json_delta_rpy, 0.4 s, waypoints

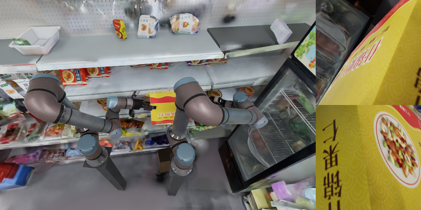R 392 -423 2, 40 84 -36, -88 46 9, 88. L 320 -71 11, 39 -79 -46, 73 58 -37, 88. Camera -369 -174 851, 64 6 -77, 10 -100 0

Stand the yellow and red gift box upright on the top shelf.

{"right": {"position": {"x": -11.8, "y": 63.4, "z": 108.3}, "rotation": {"roll": -0.5, "pitch": 0.0, "yaw": 1.0}, "grip": 0.99}, "left": {"position": {"x": -14.5, "y": 59.5, "z": 109.7}, "rotation": {"roll": 1.6, "pitch": 0.2, "yaw": -0.9}}}
